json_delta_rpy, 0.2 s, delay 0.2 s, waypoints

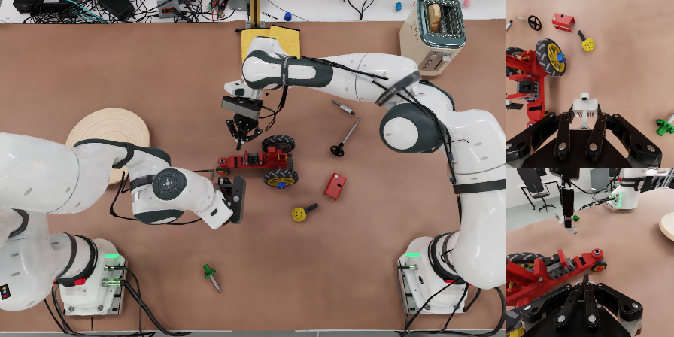R 365 71 75, -67 27 -70, 41 91 -4, 0. L 154 89 103, 10 -31 -95, -99 10 -14, 49. Camera -84 15 1045, 36 1 -93, -1 -100 -1

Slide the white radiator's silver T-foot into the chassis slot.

{"right": {"position": {"x": -0.2, "y": 11.1, "z": -8.7}, "rotation": {"roll": 3.4, "pitch": 1.1, "yaw": 0.7}}, "left": {"position": {"x": 16.8, "y": -5.9, "z": 12.0}, "rotation": {"roll": -5.1, "pitch": 0.0, "yaw": 0.5}, "grip": 0.09}}
